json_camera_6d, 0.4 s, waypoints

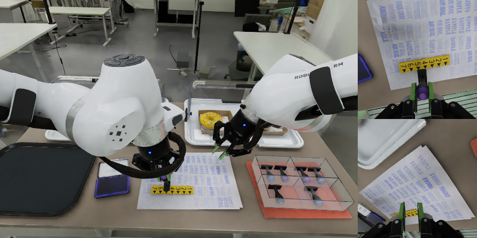R 127 108 652, -45 71 54, 73 64 -24, 23. L -41 157 565, 15 75 65, 99 -9 -12, 23. Camera 573, 3 -78 -63
{"right": {"position": [0.127, 0.108, 0.652], "rotation": [0.519, -0.287, 0.806, 0.726, 0.645, -0.238], "gripper": 0.023}, "left": {"position": [-0.041, 0.157, 0.565], "rotation": [0.035, -0.660, 0.751, 0.989, -0.087, -0.122], "gripper": 0.023}}

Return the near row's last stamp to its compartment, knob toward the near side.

{"right": {"position": [0.128, 0.065, 0.611], "rotation": [0.707, 0.113, 0.698, 0.428, 0.717, -0.550], "gripper": 0.024}, "left": {"position": [0.027, 0.088, 0.573], "rotation": [0.067, -0.713, 0.698, 0.858, -0.316, -0.405], "gripper": 0.000}}
